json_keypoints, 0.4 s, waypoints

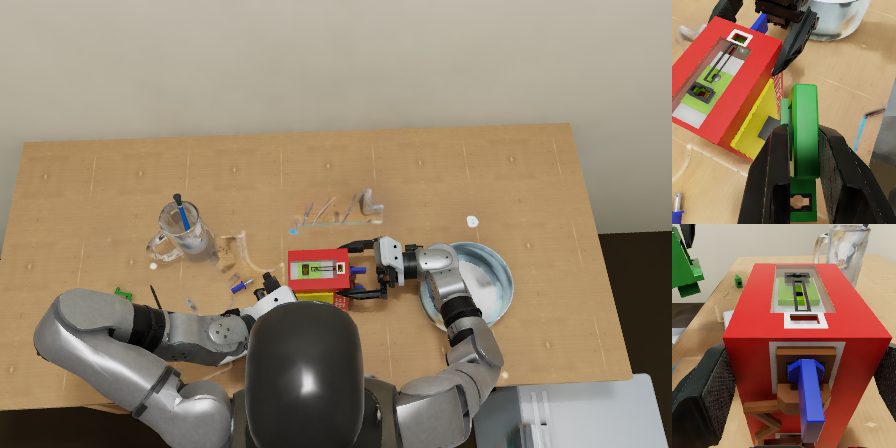R 259 -47 116, 0 99 -12, 100 0 -2, 72. L 171 18 169, 33 -69 -65, -90 -43 0, 14. Camera -42 -15 1046, 39 -3 -92, -4 -100 1
{"right": {"points": [259.2, -165.9, 131.4, 213.4, -46.7, 117.4, 305.4, -47.1, 115.3]}, "left": {"points": [132.4, 100.8, 246.3, 156.0, 10.8, 168.6, 186.8, 25.4, 168.5]}}

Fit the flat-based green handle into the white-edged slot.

{"right": {"points": [259.4, -166.1, 131.3, 234.4, -46.8, 117.1, 286.1, -47.3, 115.8]}, "left": {"points": [232.8, 46.1, 301.9, 225.1, -16.2, 199.2, 244.9, -13.4, 197.9]}}
